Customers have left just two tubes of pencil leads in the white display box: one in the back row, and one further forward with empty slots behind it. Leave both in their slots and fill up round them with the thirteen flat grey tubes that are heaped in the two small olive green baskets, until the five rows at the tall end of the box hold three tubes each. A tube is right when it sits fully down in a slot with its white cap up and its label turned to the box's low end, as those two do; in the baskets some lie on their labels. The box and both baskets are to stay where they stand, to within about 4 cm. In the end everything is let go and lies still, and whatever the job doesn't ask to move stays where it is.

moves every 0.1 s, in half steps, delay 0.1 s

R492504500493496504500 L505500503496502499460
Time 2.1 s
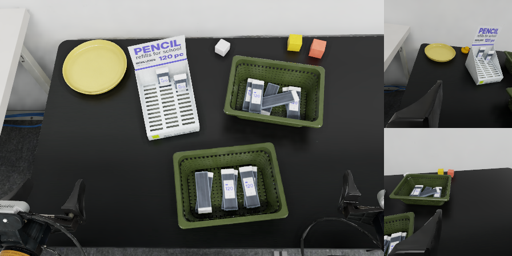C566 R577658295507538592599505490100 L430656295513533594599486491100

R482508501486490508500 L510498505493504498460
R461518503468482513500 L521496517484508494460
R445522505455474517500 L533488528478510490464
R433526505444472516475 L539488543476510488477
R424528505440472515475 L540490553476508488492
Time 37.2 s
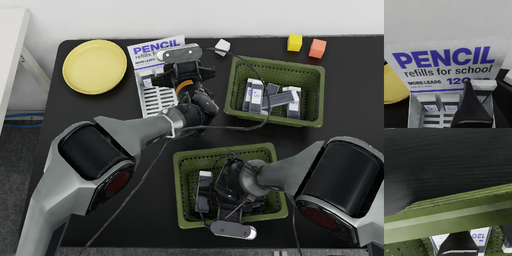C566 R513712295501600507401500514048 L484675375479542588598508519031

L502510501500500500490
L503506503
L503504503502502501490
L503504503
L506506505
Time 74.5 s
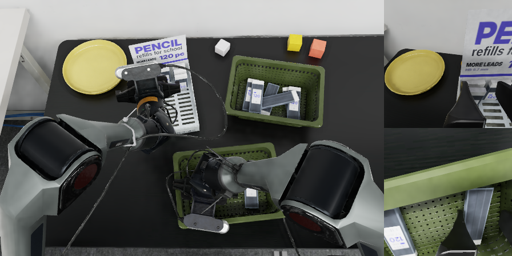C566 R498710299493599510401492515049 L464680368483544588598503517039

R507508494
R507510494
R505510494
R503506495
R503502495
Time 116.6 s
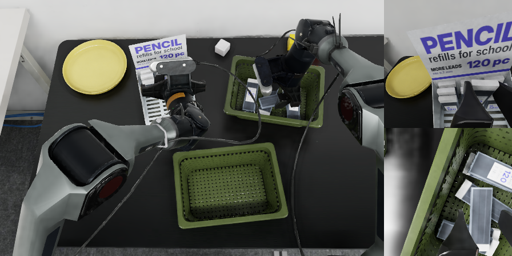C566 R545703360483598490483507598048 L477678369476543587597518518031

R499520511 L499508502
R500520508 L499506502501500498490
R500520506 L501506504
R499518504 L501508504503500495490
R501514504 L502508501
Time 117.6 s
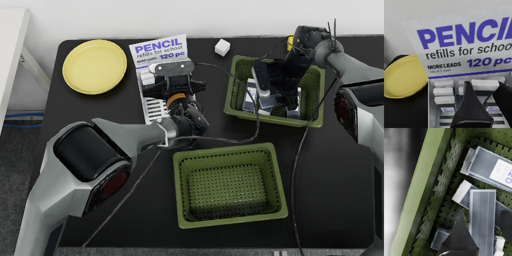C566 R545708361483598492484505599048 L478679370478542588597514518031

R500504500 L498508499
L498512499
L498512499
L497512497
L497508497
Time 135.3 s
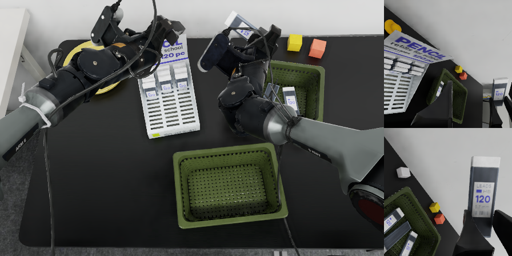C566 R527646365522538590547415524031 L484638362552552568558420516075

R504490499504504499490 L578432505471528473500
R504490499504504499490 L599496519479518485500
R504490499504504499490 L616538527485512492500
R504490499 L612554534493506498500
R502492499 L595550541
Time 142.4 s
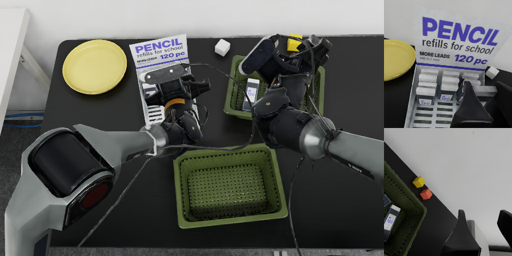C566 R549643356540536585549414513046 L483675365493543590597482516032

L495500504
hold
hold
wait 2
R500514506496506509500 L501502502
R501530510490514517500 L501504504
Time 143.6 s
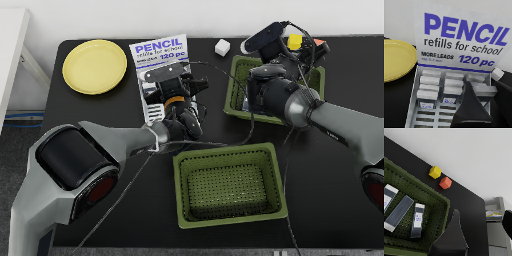C566 R551658361546560565577436505066 L482677368491543590597483518032

R466636541472560589500 L504504507
R465628543477558588500 L502504506
R463618546481556585500 L502506506
R466588541488544566500 L499508504499500504490
R468560534495532549500 L497508503
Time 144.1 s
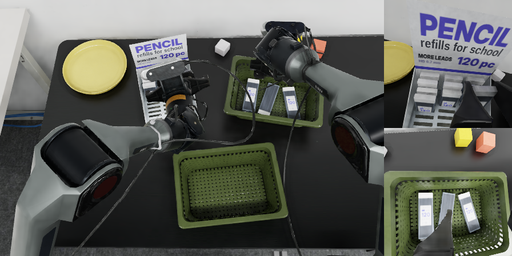C566 R549684367526591534594484471075 L482677369490541590597484518032

R474530524500516529500 L496508501498502507490
R476512519504506515500 L496502501
R482502516505500509500
R484500515506498507500 L500502500
R484500515506498507500 L500504500
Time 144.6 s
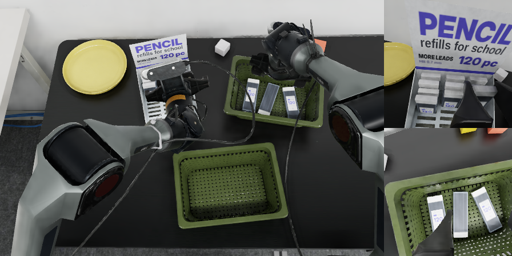C566 R547690369516595528592496461075 L482678369490542590598487517032

R485500515506498507500 L501506502
R489502512 L502508501
R492502509 L502510501
R497502503 L502508499
L502504499
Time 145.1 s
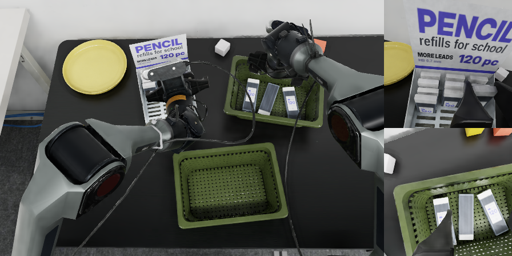C566 R545690371513594531592500461075 L482679370490542590598487517032

hold
hold
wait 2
R500514500494500502473 L504502499
R502528499490500503473 L506502498499500504490
R502554499487500504486 L510504499498500509490
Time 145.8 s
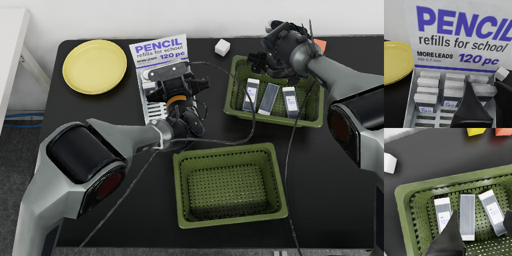C566 R545691371512594530592500462055 L482680370489542590598487517032

R503574497485500504500 L512504499498500513490
R503574495488500501500 L512510499498498513490
R501566498494500502500 L512516497497498511490
R499544502 L508524498498498507490
R499532504 L505528496
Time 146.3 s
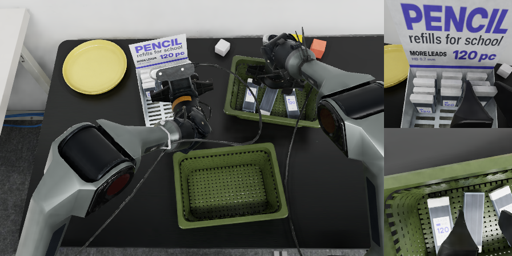C566 R545704370511597522593499462048 L484681370486542590598495517032

R502524501 L503530497
R504522499 L504528499
R506522498 L504520499
R506522498 L506512498
R507518496 L506502498502502499514
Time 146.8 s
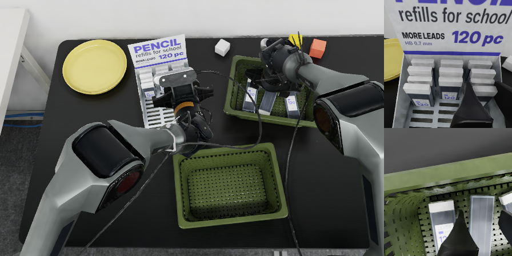C566 R544709371509597524593500463048 L484688370485543589598498518032

R507514496 L506498498502502499507
R505508496 L506492492
R507506496 L506486486
R507506494 L507480481
R507506494 L510474476
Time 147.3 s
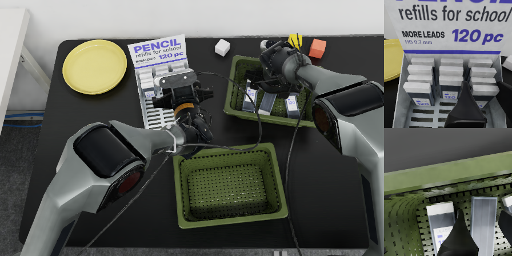C566 R544711371509597524593500463048 L484688369485542589598498518038

R507506496 L509476481
R505506496 L505484488
R503504497 L502492491
R501502498 L502494493
L502494493
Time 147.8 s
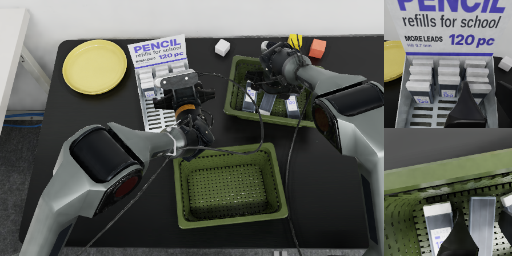C566 R545711371510597523593500462048 L485686368486542590599498517038

L502492493
L503494495
L501496496
hold
hold
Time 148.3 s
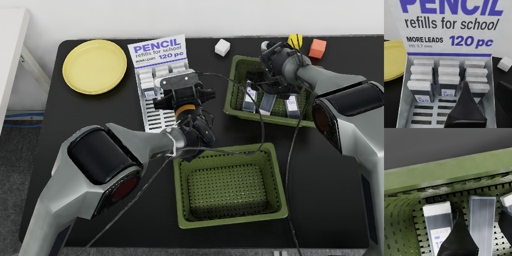C566 R545711371510597523593500462048 L485685367485542590598497517038

hold
hold
R500500500500500500474 L504488491
R500500500500500500474 L505476480501502502500
R500500500500500500487 L502448462507514510500
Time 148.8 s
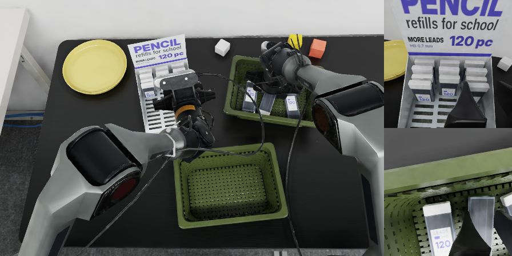C566 R545711371510597523593500462033 L485684366486542589598497517038

R500500500500500500491 L500426450514526519500
R500496500500500500491 L500416448522544527500
R500492500500500500491 L505412451528558532500
R500468500 L510418454531566529538
R501444502 L514422454531568527538
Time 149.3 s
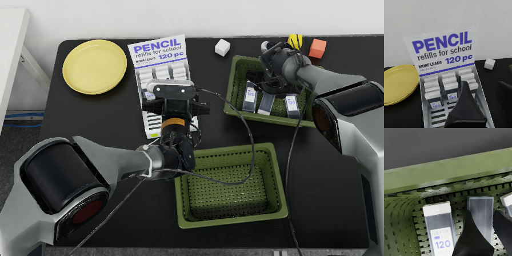C566 R545711371510597523593500462031 L485669355504532595599513492045

R501406502 L511424453531564520523
R499378502 L512426449530564516505
R494354502502500506490 L513426442530562510500
R491342496503500510490 L513428438529562508500
R477338478501502527490 L513430436529560508500
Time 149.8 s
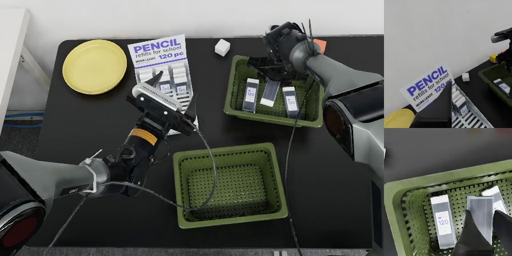C566 R545693370510597523592500462031 L487654344544516588583531453075

R462338463500502542490 L512430434529558508500
R440350442497502563490 L512432432530558510500
R423362427495502576490 L509432429530556510500
R406384413490504588490 L508436427534556515500
R396398405485504594490 L508438425537556519500
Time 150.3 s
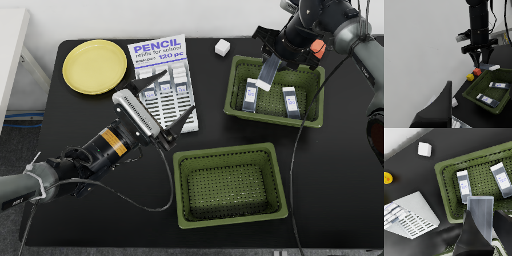C566 R536664361476595522585531457031 L488638330575502566557548433075

R391408402485506598490 L514446432537554527500
R391410404483510599490 L520450438540552530500
R398410415484516596490 L539466464532540526500
R404406426487520591490 L554482486523528522500
R429420448492520573490 L558494506512514513500
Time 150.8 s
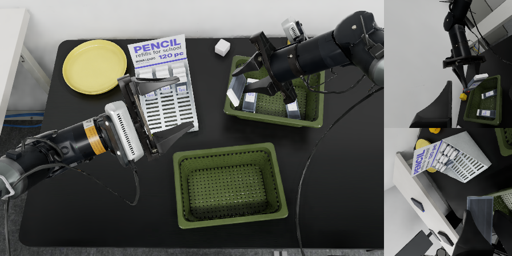C566 R515648340423563514545568442031 L493627318593502536523573436075

R451434466497518555490 L555508517502506508500
R472454483503510530490 L537516519497500505500
R486468494504504515490 L520512519497496503500
R491478498506502507490 L507510519
R493482498506500505490 L503508518
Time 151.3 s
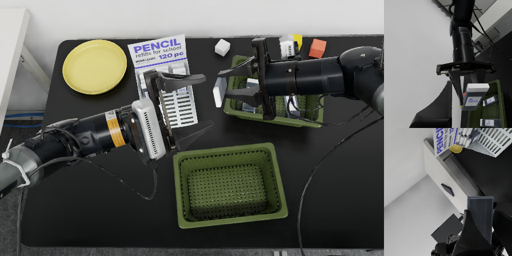C566 R508640335411541520519574435031 L501626318595505531516577438075

R496484499506500505490 L503508516
R496484499506500505490 L502508514
R495486497 L500508515
R498492499 L499506513
R498496499 L500504508
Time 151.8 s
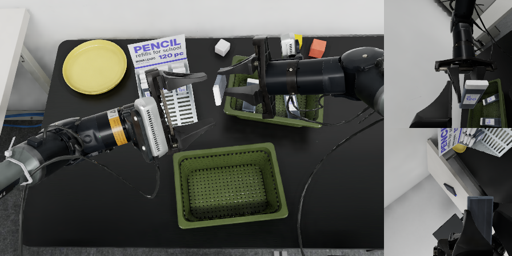C566 R507639335410538522517575437031 L502627319595506532517576438075

L499502504
hold
hold
hold
L502500501500500500471
L506500505500500500471
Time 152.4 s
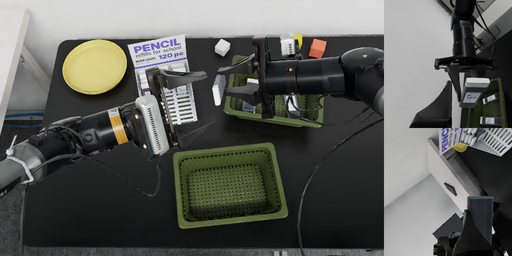C566 R507638335410538522517576437031 L502627320594506532517576437069

L511502509502500499484
L518502512504498499500
L519502509
L517502508
L512500505
